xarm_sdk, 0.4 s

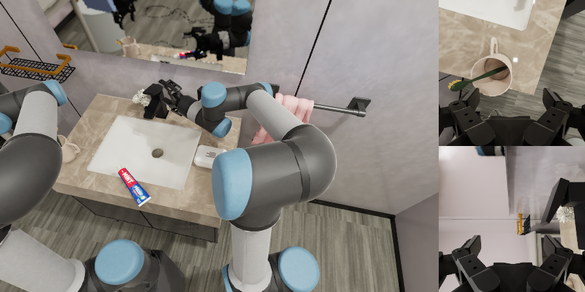R 578 209 278, 58 82 0, 0 0 -100, 85. L 400 658 180, -1 0 -100, -100 -9 1, 85. Camera -104 -26 945, 55 1 -83, 4 -100 1
right.set_servo_cartesian([577.6, 208.7, 277.9, -90.1, -0.1, -35.4])
right.set_gripper_position(849)
left.set_servo_cartesian([400.3, 658.0, 179.6, 179.7, 0.1, -85.1])
left.set_gripper_position(849)

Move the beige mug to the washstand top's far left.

right.set_servo_cartesian([577.5, 208.8, 277.7, -90.1, -0.1, -35.4])
right.set_gripper_position(850)
left.set_servo_cartesian([400.7, 659.0, 173.8, 179.6, 0.2, -85.3])
left.set_gripper_position(450)
